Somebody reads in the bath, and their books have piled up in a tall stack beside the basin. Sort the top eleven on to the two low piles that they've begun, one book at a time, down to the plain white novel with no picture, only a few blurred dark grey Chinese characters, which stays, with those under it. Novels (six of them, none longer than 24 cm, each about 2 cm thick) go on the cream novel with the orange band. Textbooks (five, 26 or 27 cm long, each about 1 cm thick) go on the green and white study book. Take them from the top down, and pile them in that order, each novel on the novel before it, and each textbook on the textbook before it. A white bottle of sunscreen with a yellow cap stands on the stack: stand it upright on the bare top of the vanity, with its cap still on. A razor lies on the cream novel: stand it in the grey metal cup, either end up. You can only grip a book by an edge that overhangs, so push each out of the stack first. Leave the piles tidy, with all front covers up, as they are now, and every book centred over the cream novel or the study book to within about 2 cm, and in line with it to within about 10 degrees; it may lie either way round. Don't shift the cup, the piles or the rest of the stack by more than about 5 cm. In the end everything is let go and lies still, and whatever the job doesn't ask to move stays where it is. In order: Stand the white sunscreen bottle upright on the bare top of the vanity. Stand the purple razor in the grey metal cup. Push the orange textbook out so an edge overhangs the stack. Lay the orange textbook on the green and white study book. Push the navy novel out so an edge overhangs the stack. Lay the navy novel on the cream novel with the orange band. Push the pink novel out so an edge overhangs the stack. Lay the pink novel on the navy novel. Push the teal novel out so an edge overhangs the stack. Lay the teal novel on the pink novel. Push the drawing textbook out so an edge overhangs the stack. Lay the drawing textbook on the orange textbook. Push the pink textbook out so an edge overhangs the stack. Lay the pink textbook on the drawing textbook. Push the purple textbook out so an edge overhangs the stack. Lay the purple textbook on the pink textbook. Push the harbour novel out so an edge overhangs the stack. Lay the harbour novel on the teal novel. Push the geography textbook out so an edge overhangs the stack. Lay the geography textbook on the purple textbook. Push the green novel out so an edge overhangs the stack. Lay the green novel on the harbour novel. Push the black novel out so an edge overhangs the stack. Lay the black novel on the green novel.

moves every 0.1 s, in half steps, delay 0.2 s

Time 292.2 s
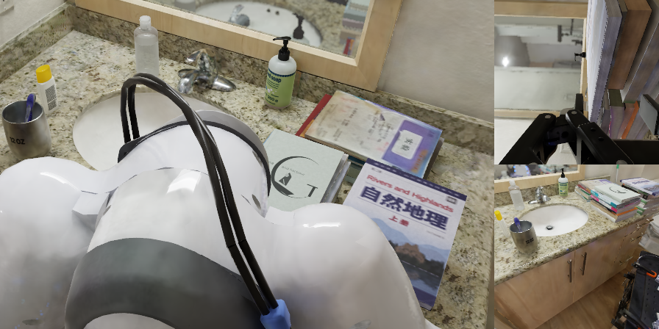C544 R563671365495499600502600501060e497575312

R518500534
R517502528
R516504526496504502500
R517506521496506502500
R517508521494506501500
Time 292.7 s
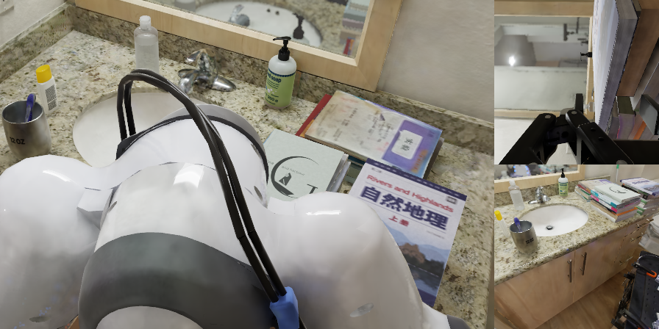C544 R563669371494497600501600503060e497576314

R516508523494506501500
R516508523493506503500
R514508522493506503500
R514508515493506503500
R513506509494506501500
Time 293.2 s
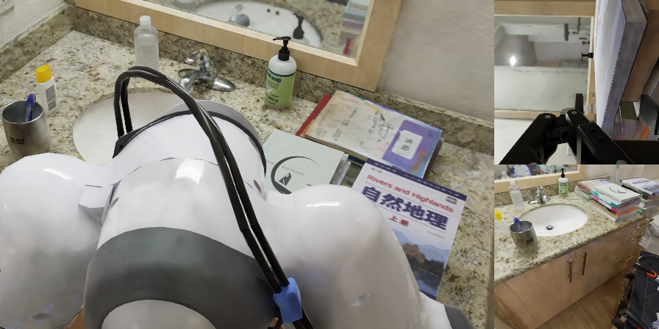C544 R563669374494497600501600504060e497576315

R514506505494506501500
R515506503494506501500
R515506503494506501500
R515506503494506501500
R511504502496506502500
R506502502
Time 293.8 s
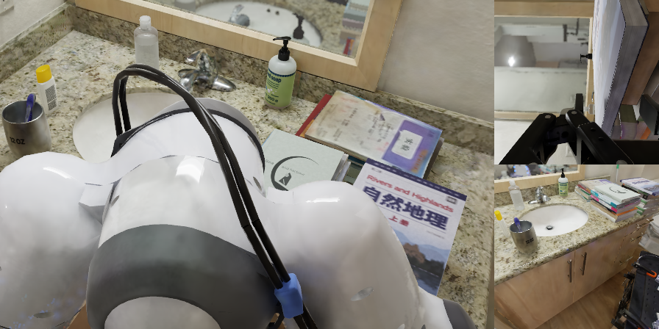C544 R564670375495498600501600502060e497575315

hold
hold
R497500498
R497500498
R497498498
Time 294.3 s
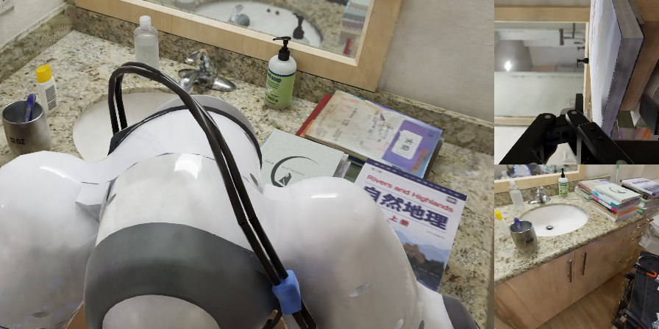C544 R565670376497499600500600501060e496575315

hold
hold
hold
hold
hold
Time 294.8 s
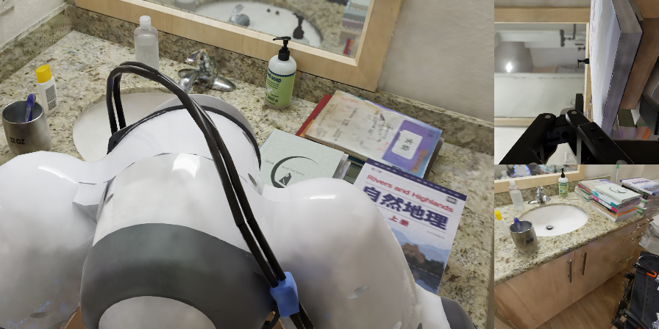C544 R565670375497499600500600501060e496575315

hold
R502502501500498500460
R503502502500498500460
R503502502500498500460
R503502502500498500460
R503502502498500499464
R504502501498500499474
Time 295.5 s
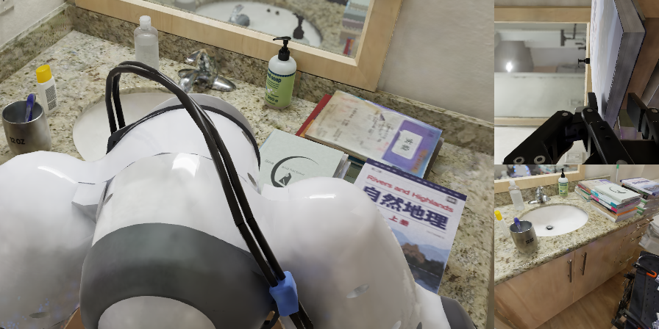C544 R565670376497499600500600501026e496575315

R504506501498500499484
R502508501499500502486
R499482502497496501486
R496454499497494501486
R483420508490482500490
R470388516483470500490
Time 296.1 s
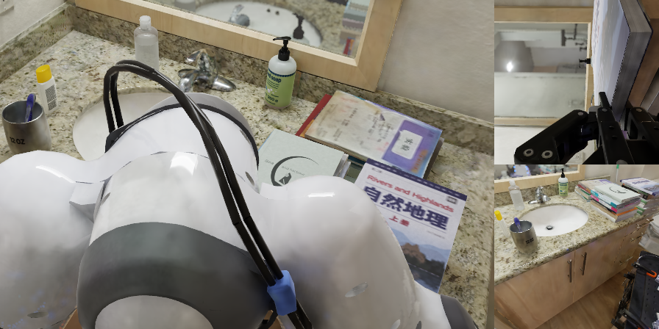C544 R565669376497499600500600501013e494573315

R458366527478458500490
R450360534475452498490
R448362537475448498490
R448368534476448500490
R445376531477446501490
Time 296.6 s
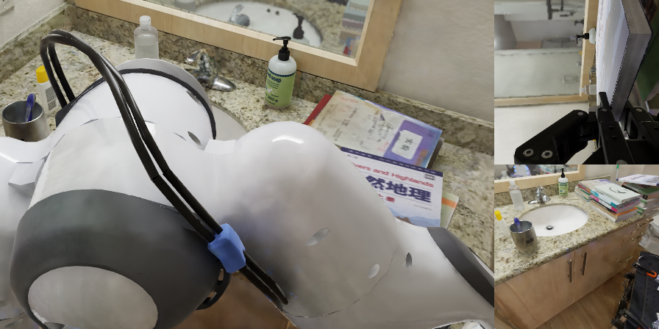C544 R559652380476513596501599487014e486567316

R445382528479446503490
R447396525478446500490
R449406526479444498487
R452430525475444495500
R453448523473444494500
